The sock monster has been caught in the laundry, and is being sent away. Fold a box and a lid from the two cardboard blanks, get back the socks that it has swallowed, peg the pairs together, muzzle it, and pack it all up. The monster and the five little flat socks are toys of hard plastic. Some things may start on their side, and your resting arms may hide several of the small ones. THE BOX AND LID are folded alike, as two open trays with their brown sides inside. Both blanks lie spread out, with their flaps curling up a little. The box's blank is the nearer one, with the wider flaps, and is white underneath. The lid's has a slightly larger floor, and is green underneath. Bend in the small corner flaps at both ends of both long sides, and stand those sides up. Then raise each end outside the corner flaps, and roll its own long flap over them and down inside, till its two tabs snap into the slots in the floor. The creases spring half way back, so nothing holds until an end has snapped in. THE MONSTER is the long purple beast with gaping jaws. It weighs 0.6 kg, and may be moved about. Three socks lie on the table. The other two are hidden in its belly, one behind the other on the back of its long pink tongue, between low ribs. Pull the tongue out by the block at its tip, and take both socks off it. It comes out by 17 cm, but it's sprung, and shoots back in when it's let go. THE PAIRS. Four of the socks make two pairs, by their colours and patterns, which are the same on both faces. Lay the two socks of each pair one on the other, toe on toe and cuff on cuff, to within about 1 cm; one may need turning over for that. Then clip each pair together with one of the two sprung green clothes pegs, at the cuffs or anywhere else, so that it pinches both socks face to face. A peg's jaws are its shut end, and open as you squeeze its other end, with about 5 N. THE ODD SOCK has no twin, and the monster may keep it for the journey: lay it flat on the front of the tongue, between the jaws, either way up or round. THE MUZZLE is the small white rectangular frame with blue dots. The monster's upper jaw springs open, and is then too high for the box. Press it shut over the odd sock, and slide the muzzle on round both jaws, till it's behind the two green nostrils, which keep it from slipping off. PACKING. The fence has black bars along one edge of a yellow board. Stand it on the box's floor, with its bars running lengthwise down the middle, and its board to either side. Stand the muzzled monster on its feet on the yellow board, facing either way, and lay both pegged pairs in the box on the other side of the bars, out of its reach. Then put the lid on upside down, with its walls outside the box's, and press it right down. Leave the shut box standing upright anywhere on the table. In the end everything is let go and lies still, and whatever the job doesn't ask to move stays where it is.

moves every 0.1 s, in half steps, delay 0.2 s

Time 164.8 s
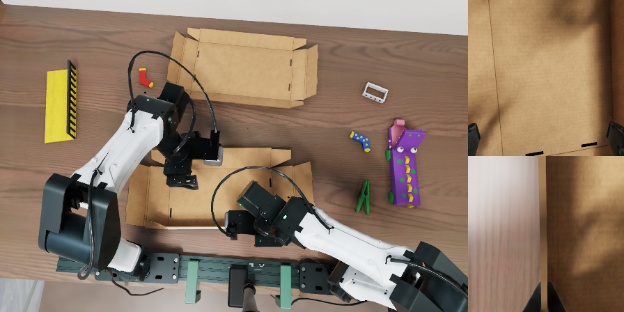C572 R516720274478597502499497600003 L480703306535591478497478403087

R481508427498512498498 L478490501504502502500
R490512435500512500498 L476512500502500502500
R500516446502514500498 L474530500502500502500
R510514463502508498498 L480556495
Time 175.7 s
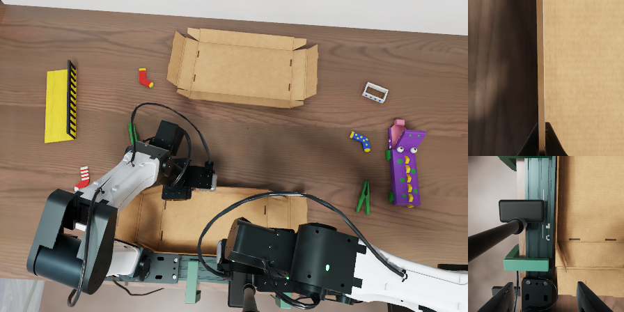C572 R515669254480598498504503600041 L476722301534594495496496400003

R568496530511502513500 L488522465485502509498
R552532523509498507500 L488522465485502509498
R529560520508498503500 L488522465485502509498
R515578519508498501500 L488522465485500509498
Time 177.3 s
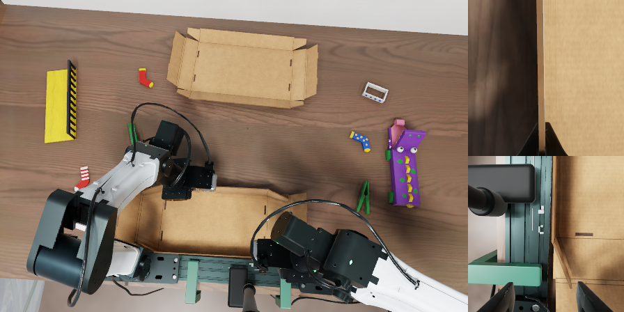C572 R528700255468595496503505600041 L476722301534594495496496400003

R501522522510506499500 L488522465485502509498
R500516524510506499500 L488522465485500509498
R500514524510506499500 L488522465485500509498
R500512524510506499500 L488522465485502509498
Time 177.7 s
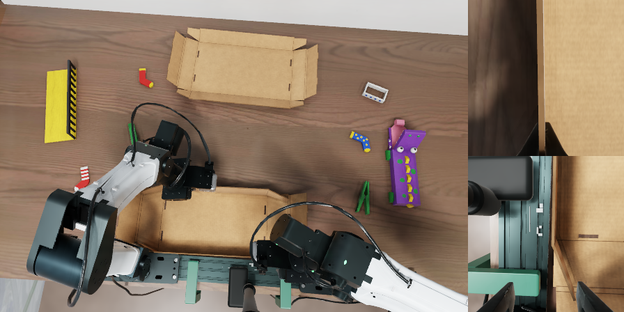C572 R528705255468595496503505600041 L476722301534594495496496400003

R501512522510506499500 L488522465485502509498
R501512522510506501500 L488522465485502509498
R500508524510506501500 L488522465485502509498
R500500524510506499500 L488522465485502509498
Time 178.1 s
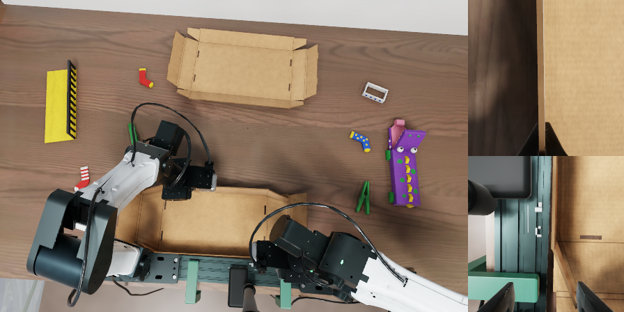C572 R528708255468595496503505600041 L476722301534594495496496400003

R498496524510506499500 L488522465485502509498
R498494524510506501500 L488522465485500509498
R498494524510506501500 L488522465485500509498
R498494524510506501500 L488522465485502509498
R500494524510506499500 L488522465485502509498
R500494526510506499500 L488522465485502509498
R498494526510506501500 L488522465485502509498
R498494526510506501500 L488522465485502509498
R498494524512506501500 L488522465485502509498
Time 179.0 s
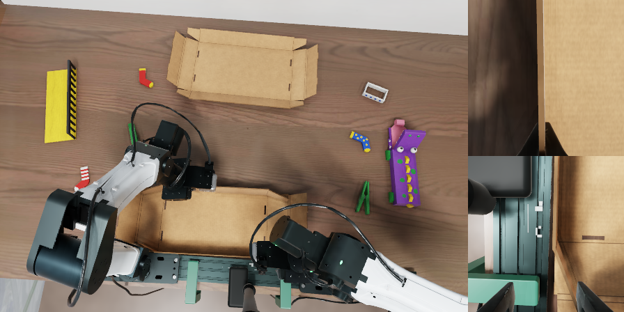C572 R528709255467594496503505600041 L476722301534594495496496400003

R498494524512504499500 L488522465485500509498
R500496524510506499500 L488522465485500509498
R500494526512506499500 L488522465485502509498
R500494526512506501500 L488522465485502509498
R500494524512506499500 L488522465485502509498
R500496524510506499500 L488522465485502509498
R500496526510506499500 L488522465485502509498
R500496526512506499500 L488522465485500509498
R500494524512504499500 L488522465485500509498
R500494524512506499500 L488522465485502509498
R500494526512506499500 L488522465485502509498
R500494526512506499500 L488522465485502509498
R500496526512506499500 L488522465485502509498
R500494526512506499500 L488522465485502509498
R500494526510506499500 L488522465485502509498
R500522528510504499500 L488522465485500509498
R502546528512504499500 L488522465485500509498
R509558538510504499500 L488522465485502509498
R511554549510504497500 L488522465485502509498
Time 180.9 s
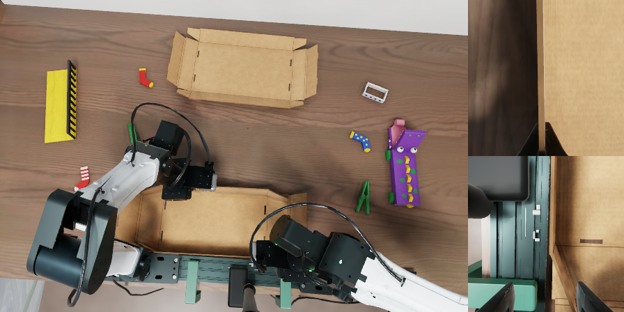C572 R528711256466594496503505600041 L476722301534594495496496400003

R509530574508502495500 L488522465485502509498
R510512588508498495500 L488522465485502509498
R503498572510496497500 L488522465485502509498
R491472577514492503500 L488522465485502509498
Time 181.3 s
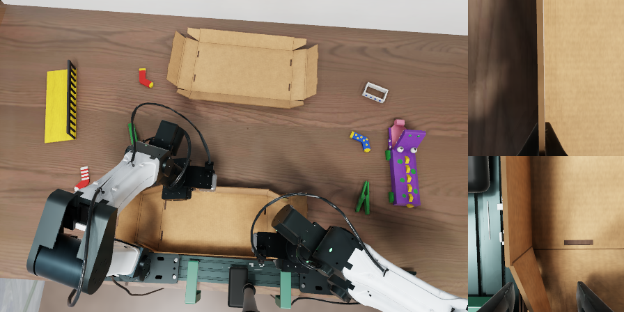C572 R529720261467594497507506600041 L476722301534594495496496400003

R488456589516494505500 L488522465485500509498
R490426591516496505500 L488522465485500509498
R493406577516496503500 L488522465485502509498
R494422591518496503500 L488522465485502509498
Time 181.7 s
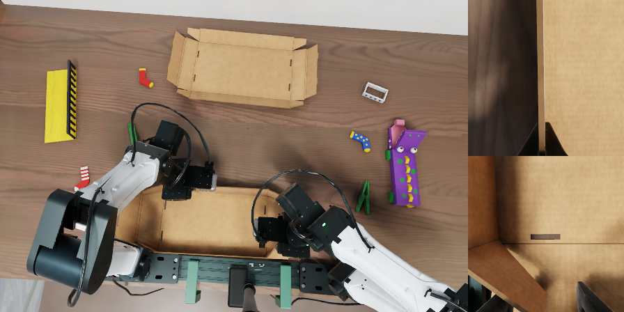C572 R530719269468595494506509599042 L476722301534594495496496400003

R495454609518498503500 L488522465485502509498
R503480602514498499500 L488522465485502509498
R505488604512498497500 L488522465485502509498
R504486614514498499500 L488522465485500509498
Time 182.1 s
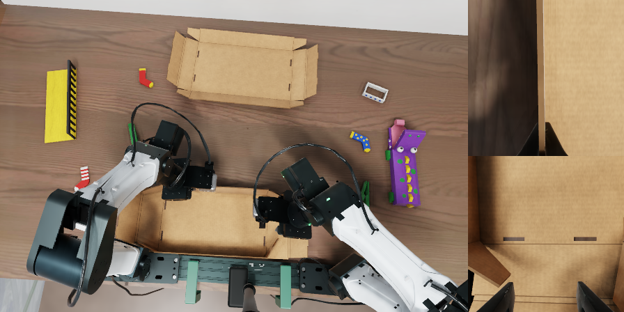C572 R529710279466594495505507600042 L476722301534594495496496400003

R505486610514498499500 L488522465485500509498
R507514578514498499500 L488522465485502509498
R505538552514498499500 L488522465485502509498
R509550517510500497500 L488522465485502509498
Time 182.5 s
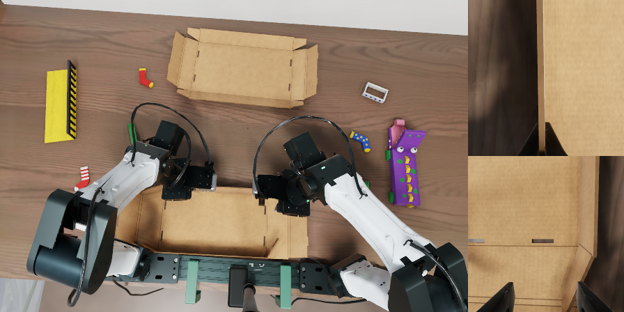C572 R529711291466594495505507600042 L476722301534594495496496400003

R517558485504502494500 L488522465485502509498
R515538457501502492500 L488522465485502509498
R510514441504502494500 L488522465485500509498
R507498459506504494500 L488522465485500509498
